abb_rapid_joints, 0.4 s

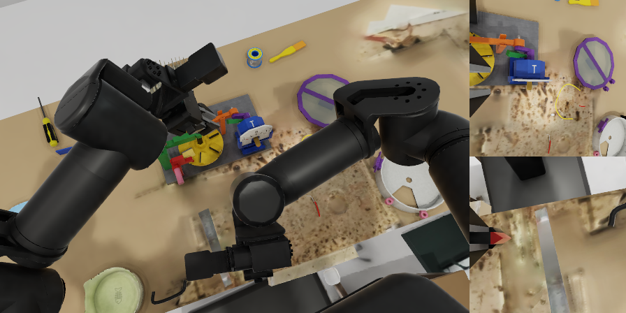R joints -70 -20 101 -114 -132 67 -69, 189 -13 83, 0 0 -100, 97 -24 0, 12. L joints -65 24 -62 -101 7 64 -70, 465 -29 238, -3 -51 -86, -100 4 2, 18. Camera 167 39 822, 33 -14 -93, -38 -92 0
T_ROB_R: MoveAbsJ [-70.1,-20.1,100.5,-113.9,-132.0,66.9,-69.5], vmax, fine, tool0;
T_ROB_R: g_MoveTo 12.1;
T_ROB_L: MoveAbsJ [-64.6,23.9,-61.7,-101.2,6.8,64.3,-70.0], vmax, fine, tool0;
T_ROB_L: g_MoveTo 17.8;

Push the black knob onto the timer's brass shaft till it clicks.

T_ROB_R: MoveAbsJ [-72.5,-25.1,98.7,-117.7,-132.9,67.2,-70.0], vmax, fine, tool0;
T_ROB_R: g_MoveTo 0.0;
T_ROB_L: g_MoveTo 17.6;
